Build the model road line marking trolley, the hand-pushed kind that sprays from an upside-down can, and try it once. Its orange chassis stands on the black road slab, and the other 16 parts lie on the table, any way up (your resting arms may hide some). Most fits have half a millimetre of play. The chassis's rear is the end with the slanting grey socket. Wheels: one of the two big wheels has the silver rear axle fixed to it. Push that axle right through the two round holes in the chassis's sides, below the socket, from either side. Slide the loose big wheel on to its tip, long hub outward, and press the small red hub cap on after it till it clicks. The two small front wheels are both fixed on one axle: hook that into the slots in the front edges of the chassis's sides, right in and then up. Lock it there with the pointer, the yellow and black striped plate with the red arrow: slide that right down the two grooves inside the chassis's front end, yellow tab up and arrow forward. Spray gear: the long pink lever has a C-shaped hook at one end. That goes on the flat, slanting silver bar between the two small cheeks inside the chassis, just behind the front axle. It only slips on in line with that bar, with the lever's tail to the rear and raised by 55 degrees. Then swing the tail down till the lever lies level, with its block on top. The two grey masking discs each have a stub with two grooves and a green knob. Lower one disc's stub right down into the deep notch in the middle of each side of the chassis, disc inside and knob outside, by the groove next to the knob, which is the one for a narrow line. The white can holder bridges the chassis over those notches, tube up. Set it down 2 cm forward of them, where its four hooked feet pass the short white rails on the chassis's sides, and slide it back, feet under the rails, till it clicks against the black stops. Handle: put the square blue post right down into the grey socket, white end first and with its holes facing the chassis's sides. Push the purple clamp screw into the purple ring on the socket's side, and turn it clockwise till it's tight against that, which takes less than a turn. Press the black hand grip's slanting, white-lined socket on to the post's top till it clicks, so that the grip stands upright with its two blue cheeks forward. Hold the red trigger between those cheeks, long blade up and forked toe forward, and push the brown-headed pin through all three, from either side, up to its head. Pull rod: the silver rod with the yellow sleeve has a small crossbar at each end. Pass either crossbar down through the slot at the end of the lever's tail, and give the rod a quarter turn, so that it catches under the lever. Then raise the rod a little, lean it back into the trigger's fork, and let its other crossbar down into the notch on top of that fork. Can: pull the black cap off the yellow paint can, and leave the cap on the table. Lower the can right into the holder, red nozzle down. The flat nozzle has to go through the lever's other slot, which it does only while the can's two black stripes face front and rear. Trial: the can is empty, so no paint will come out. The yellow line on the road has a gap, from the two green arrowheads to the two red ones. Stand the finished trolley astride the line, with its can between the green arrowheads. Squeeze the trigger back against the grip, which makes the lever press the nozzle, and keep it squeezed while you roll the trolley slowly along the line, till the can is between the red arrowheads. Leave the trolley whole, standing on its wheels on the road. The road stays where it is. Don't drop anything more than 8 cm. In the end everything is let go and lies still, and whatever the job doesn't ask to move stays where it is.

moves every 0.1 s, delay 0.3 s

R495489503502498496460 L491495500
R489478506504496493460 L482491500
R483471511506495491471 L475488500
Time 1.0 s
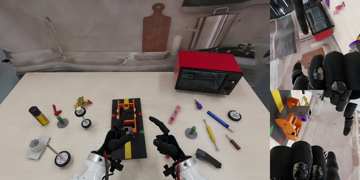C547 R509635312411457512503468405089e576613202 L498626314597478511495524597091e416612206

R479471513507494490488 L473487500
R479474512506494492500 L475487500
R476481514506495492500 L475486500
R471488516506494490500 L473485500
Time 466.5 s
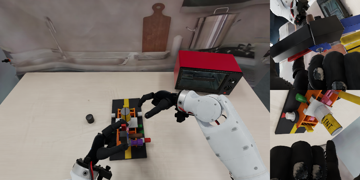C547 R508625334419540456531466411058e579613244 L490615302597474502498499600051e387591245

hold
L499500501
hold
hold
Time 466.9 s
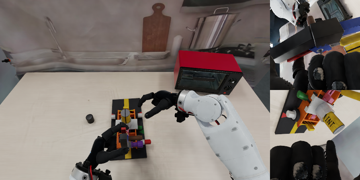C547 R508625334419540456531466411058e579613244 L490615300597474502498499600051e387591243

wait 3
L498498498500500500493
L497496496500500500493
L498496497
L499496496500500500493
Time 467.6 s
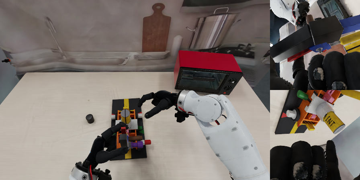C547 R508625334419540456531466411058e579613244 L490615300597475502498499600047e386591243

L499495495500500500493
L499495495500500500491
L499496495500500500494
L499498497500500499481e499501493
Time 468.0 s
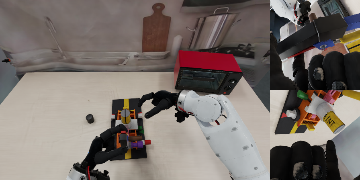C547 R508625334419540456531466411058e579613244 L489613299597475502498499600038e385590242

L500500499500500499483e500502494
L500500500499500500489
L500500500500500500489
L500500500500500500489
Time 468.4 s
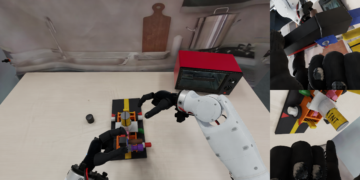C547 R508625334419540456532466411058e579613244 L489612297597475502498498600027e385589240

hold
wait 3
L500500503
L500500506
L499500508
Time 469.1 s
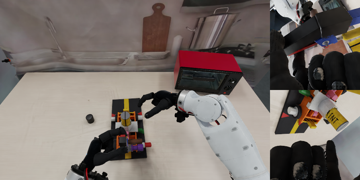C547 R508625334419540456532466411058e579613244 L489612297597475502498498600027e384589240

L499500508
L499500508
L499500508
L499501509
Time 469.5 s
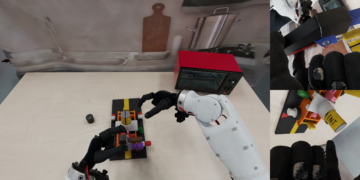C547 R508625334419540456532466411058e579613244 L489612299597475502498499600027e385589241

L499501509
L499500508
L499500508
L499501508
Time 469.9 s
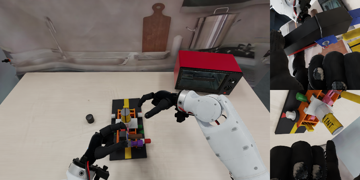C547 R508625334419540456532466411058e579613244 L489612302597475502498499600027e385589242

L499501508
L499500508
L499500509
L499501509
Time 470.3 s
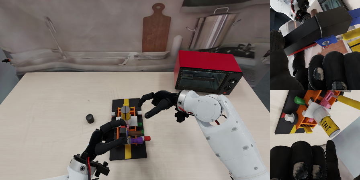C547 R508625334419540456532466411058e579613244 L489612305597475502498499600027e385590243

L499501508
L499500508
L499500508
L499501508
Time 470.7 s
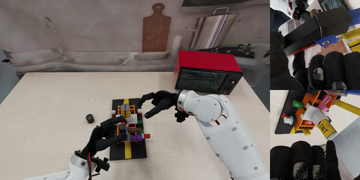C547 R508625334419540456532466411058e579613244 L488612308597475502498499600027e386590244

L499501508
L499500509
L499500509
L499501508e502503498
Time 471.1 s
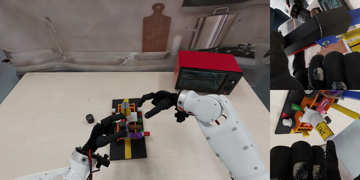C547 R508625334419540456532466411058e579613244 L488612311597475502498499600027e386590245

L499501508e502503498
L499500508
L499501508
L499501508
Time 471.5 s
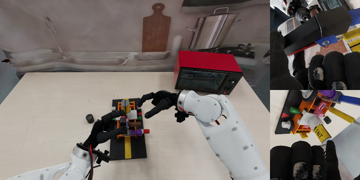C547 R508625334419540456532466411058e579613244 L488612314597475502498499600027e387590246

L499501508
L499501508
L499501508
L499501508
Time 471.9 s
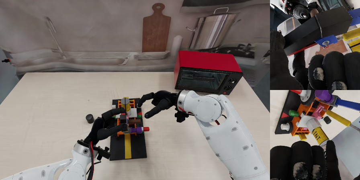C547 R508625334419540456532466411058e579613244 L488612318597474502498499600026e388591246

L499501508
L499501508
L498501508
L498501508
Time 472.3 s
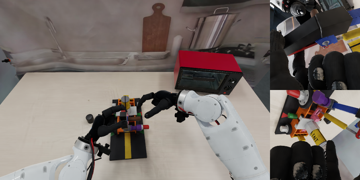C547 R508625334419540456532466411058e579613244 L488612320597474502498499600026e388591248

L499501508
L499501505
L499501505
L499501507
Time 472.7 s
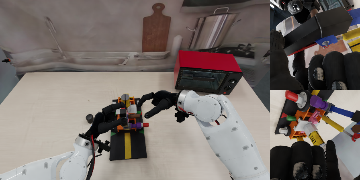C547 R508625334419540456532466411058e579613244 L488612323597474502498499600026e389591249

L499501506
L499501502
hold
hold
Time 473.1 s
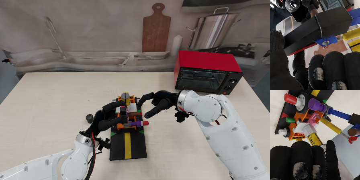C547 R508625334419540456532466411058e579613244 L488612325597475502498499600026e390592249

hold
L500502502500500500514
L500504504500500500513
L501506505500500500513
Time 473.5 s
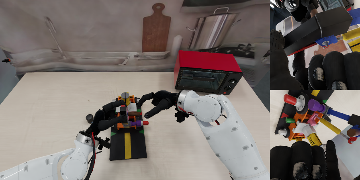C547 R508625334419540456532466411058e579613244 L488612325597475502498499600026e390592250

L502505505500500500509
L503504505500500500513
L503504505500500500510
L502502502500500500516
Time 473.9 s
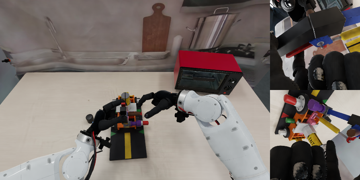C547 R508625334419540456532466411058e579613244 L488614327597475502498499600039e391593250

L501500500500500500513
L501499500500500500506
hold
hold
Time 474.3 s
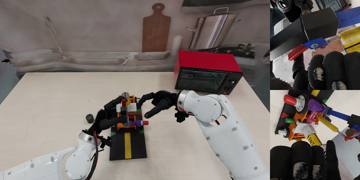C547 R508625334419540456532466411058e579613244 L488615328597475502498499600058e392593251

hold
L495501499
L489502499
L485504500
L485506500
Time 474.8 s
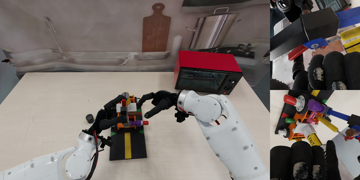C547 R508625334419540456532466411058e579613244 L488615328597475502498499600062e392593251

L484506500
L484506500
L479503500
L477501500
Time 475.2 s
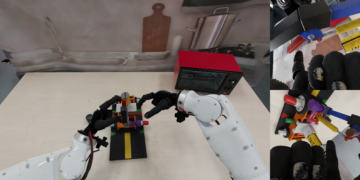C547 R508625334419540456532466411058e579613244 L483616328597475502498499600062e390592250

L478499500
L488499499
L490499499
L489499499
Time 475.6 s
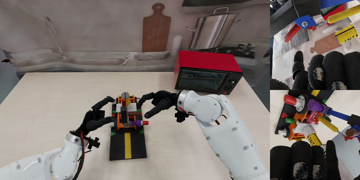C547 R508625334419540456532466411058e579613244 L475616328597475502498499600062e386588248

L488499500
L490499500
L491499500
L492499500
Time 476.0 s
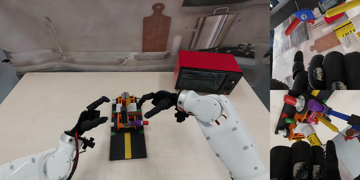C547 R508625334419540456532466411058e579613244 L471616328597475502498499600062e385586247

L492499500
L492499500
L495500500
L498500500
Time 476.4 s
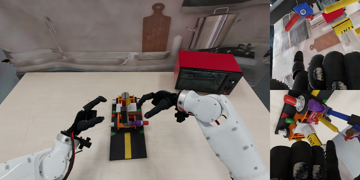C547 R508625334419540456532466411058e579613244 L468616328597475502498499600062e383585246

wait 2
R509499500
R516498500
R519499501
R511501501
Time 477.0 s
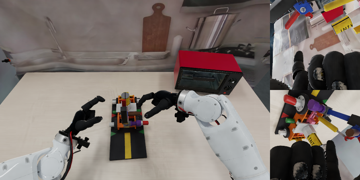C547 R509625334419540456532466411058e579613244 L467616328597475502498499600062e383584246

R509501501
R509500500
R510500500
R509500500
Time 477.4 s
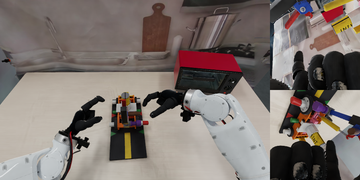C547 R514624334419540456532467411058e581612244 L467616328597475502498499600062e383584246

R509500500
R509500500
R509501500
R506501500
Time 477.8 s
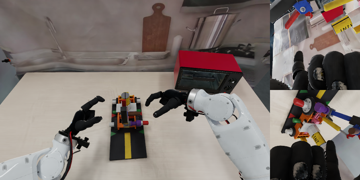C547 R517624334419540456532467411058e583612243 L467616328597475502498499600062e383584246

R503501500
hold
hold
hold
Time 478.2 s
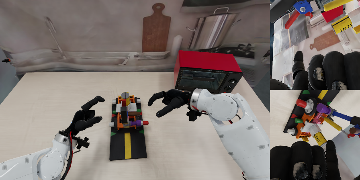C547 R519624334419540456532467411058e584611243 L467616328597475502498499600062e383584246

hold
hold
hold
hold
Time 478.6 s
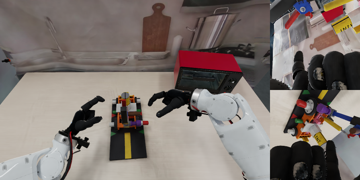C547 R519624334419540456532466411058e584611243 L467616328597475502498499600062e383584246

hold
hold
hold
hold
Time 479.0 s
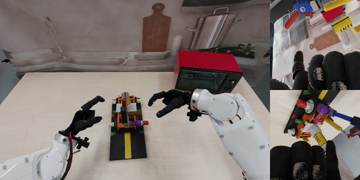C547 R519624334419540456532466411058e584611243 L467616328597475502498499600062e383584246

hold
hold
hold
hold
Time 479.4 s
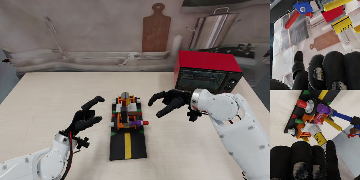C547 R519624334419540456532466411058e584611243 L467616328597475502498499600062e383584246

done
